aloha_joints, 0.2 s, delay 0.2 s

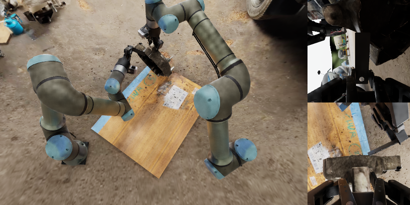R joints 120 -55 46 -81 -90 80, 566 1 328, 0 0 -100, 77 64 0, 49. L joints 32 -65 124 -228 -47 -92, 581 141 286, 96 -24 -16, -13 14 -98, 31. Camera -142 3 1117, 41 -1 -91, 1 -100 1
[0.551, -1.132, 2.164, -3.974, -0.813, -1.601, 0.35, 2.087, -0.965, 0.803, -1.410, -1.575, 1.404, 0.56]

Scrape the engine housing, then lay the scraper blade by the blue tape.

[0.495, -1.157, 2.174, -3.945, -0.757, -1.618, 0.01, 2.087, -0.965, 0.803, -1.410, -1.575, 1.404, 0.13]
